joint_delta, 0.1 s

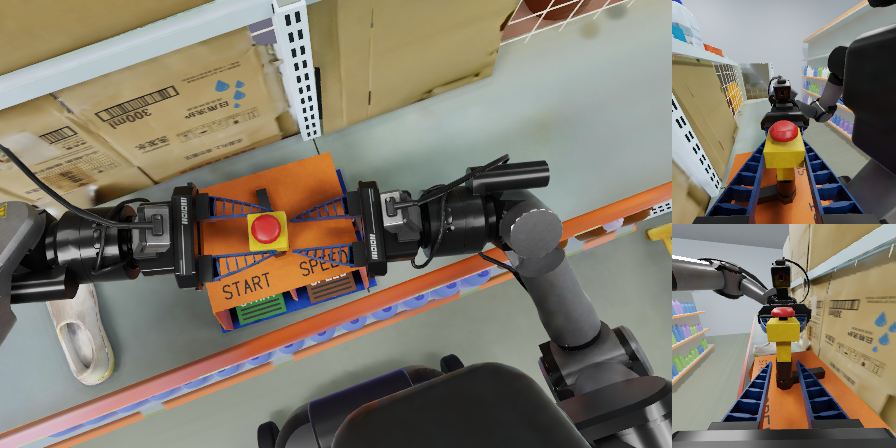R joints -9 -22 1 -124 -97 64 -146, 326 15 169, 23 97 0, 97 -23 0, 35. L joints -84 72 -95 -87 17 -74 30, 336 55 215, -24 -97 -2, -97 24 -1, 44. Camera 205 11 846, 18 -6 -98, -33 -94 0

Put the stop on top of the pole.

R500500500500500500500501 L515499516500490503496456
